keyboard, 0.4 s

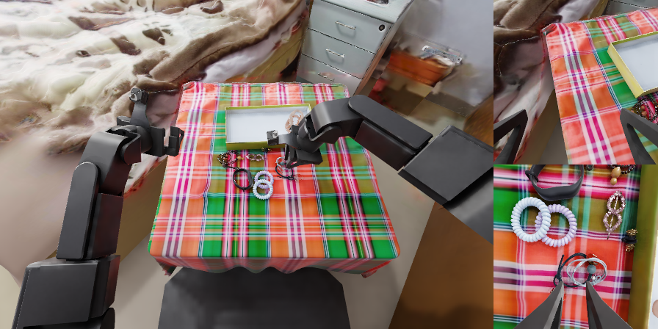R 117 514 309, -32 95 -2, -8 0 100, 23. L -215 443 359, 19 61 77, 97 0 -24, 99. Base. Camera 568, 0 86 50, 100 0 0

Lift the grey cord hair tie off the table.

R> a4 f6 s2 i1 q1 x1 L> x1
